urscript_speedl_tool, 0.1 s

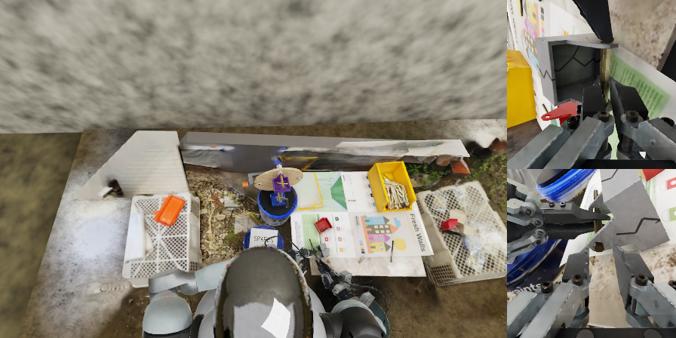R 264 1234 161, -45 36 82, 81 54 21, 19. L 250 1239 203, 79 57 22, -55 82 -14, 7. Camera 1267, -1 90 44, 100 2 0

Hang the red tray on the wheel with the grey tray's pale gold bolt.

speedl(in_tool([-0.010, -0.010, 0.002, 0.03, -0.03, -0.02]), a=5) # right
rq_move(208) # right
speedl(in_tool([0.000, 0.000, 0.000, 0.00, 0.00, 0.00]), a=5) # left
rq_move(255) # left
